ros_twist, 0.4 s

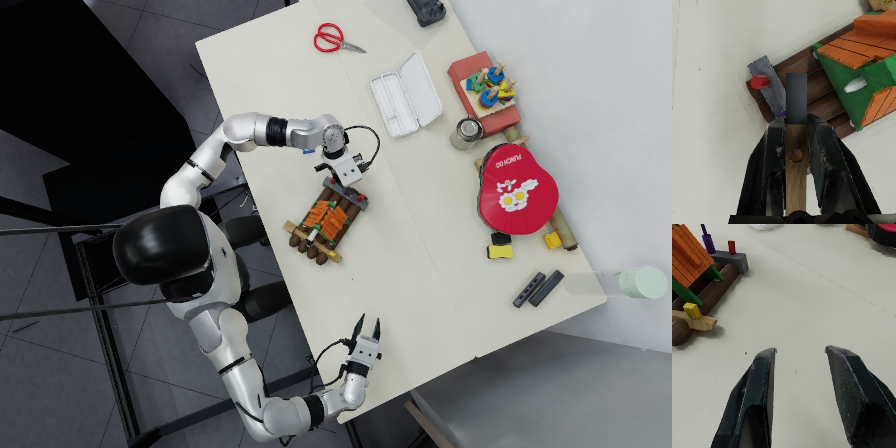R 293 -248 120, 59 72 -37, 77 -63 0, 30. L 364 89 131, 4 -50 -87, -99 -10 1, 13. Camera 240 -160 1040, 7 17 -98, 93 -37 0

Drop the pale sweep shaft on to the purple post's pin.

right_twist: {linear: {x: 0.000, y: 0.000, z: 0.000}, angular: {x: 0.00, y: 0.00, z: 0.00}}
right_gripper: {position: 0.031}
left_twist: {linear: {x: 0.001, y: -0.030, z: -0.017}, angular: {x: -0.01, y: 0.00, z: -0.29}}
left_gripper: {position: 0.000}
